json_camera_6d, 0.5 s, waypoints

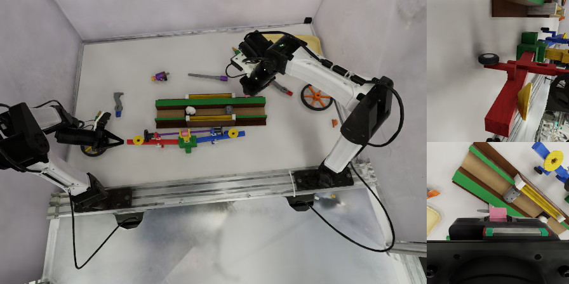R 122 -181 815, -19 16 97, -77 59 -25, 25. L -343 -1 874, 87 12 47, 49 -34 -81, 0. Camera 885, -2 -36 -93
{"right": {"position": [0.122, -0.181, 0.815], "rotation": [0.614, 0.789, -0.012, -0.766, 0.592, -0.250], "gripper": 0.025}, "left": {"position": [-0.343, -0.001, 0.874], "rotation": [-0.061, -0.933, 0.356, 0.487, -0.339, -0.805], "gripper": 0.000}}

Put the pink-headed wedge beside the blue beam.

{"right": {"position": [0.118, -0.063, 0.785], "rotation": [0.309, 0.951, -0.007, -0.950, 0.308, -0.042], "gripper": 0.014}, "left": {"position": [-0.343, -0.001, 0.874], "rotation": [-0.061, -0.932, 0.356, 0.487, -0.339, -0.805], "gripper": 0.000}}
